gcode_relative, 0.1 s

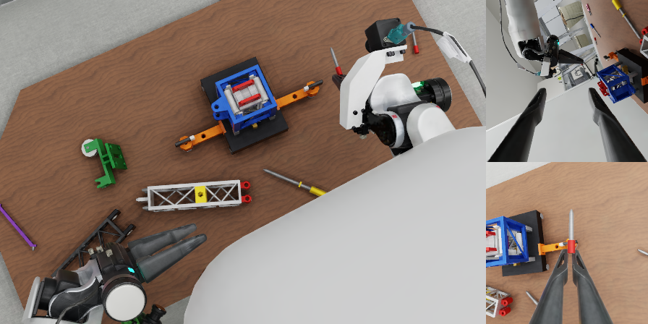R 299 -167 129, 68 6 -73, -19 -95 -25, 5. L 201 86 161, 0 -99 -17, 45 15 -88, 40. Camera 151 45 817, 15 -8 -99, -45 -89 0

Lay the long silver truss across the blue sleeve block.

T1 G91 G1 X-1.2 Y4.3 Z0.6 A0.5 B-0.3 C0.3 S0.0
T2 G91 G1 X1.2 Y0.1 Z-1.8 A2.0 B-2.7 C-2.7 S40.9
